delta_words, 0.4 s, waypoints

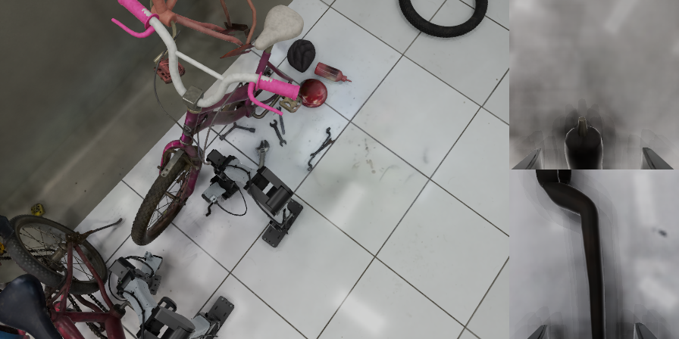R -157 1399 228, -33 87 -38, -74 1 67, 40. L -414 1394 -108, -6 99 -11, 97 3 -25, 46. Camera 1420, -1 97 23, 100 1 0

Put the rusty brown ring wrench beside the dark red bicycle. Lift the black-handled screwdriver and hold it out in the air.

R right 1 down 12 near 1 tipaway 0 close 1 L right 1 down 12 near 1 tipaway 0 close 1
